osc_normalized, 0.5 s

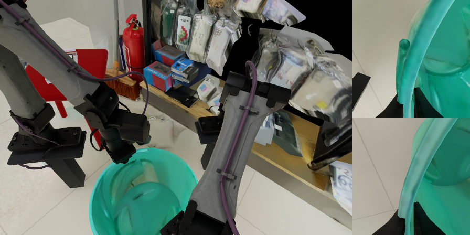R -349 -66 317, 9 3 -100, 87 49 9, 6. L -96 70 316, -3 -9 -100, -88 -48 7, 7. Camera -401 2 859, 64 -19 -75, -18 -98 9

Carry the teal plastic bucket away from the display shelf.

[0.011, -0.010, -0.165, -0.013, -0.013, -0.002, 1.00, 0.011, 0.024, -0.140, 0.026, -0.004, -0.004, 1.00]
